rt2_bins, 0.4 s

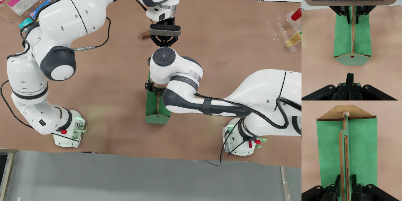R 125 -13 282, -1 -2 -100, -3 -100 2, 24. L 316 -21 352, -42 0 -91, 2 100 -1, 0. Camera -145 23 1114, 26 0 -96, 5 -100 1

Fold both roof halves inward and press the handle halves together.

0 128 128 128 128 128 128 188 128 128 128 128 128 128 254
